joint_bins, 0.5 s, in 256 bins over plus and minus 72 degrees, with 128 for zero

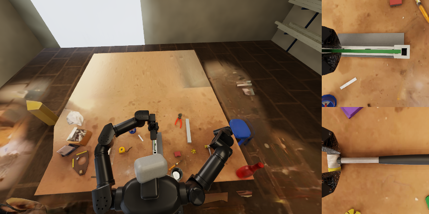R joints 64 -134 2 -56 63 -41 -43, 379 -586 86, 0 17 -99, 1 99 17, 32. L joints -109 17 -103 -79 8 -27 -83, 468 -14 285, 5 1 -100, -2 100 1, 5. Camera -49 -51 1307, 63 -3 -78, -6 -100 -1

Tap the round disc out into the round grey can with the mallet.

128 128 128 128 128 128 128 91 128 131 126 118 123 136 132 0
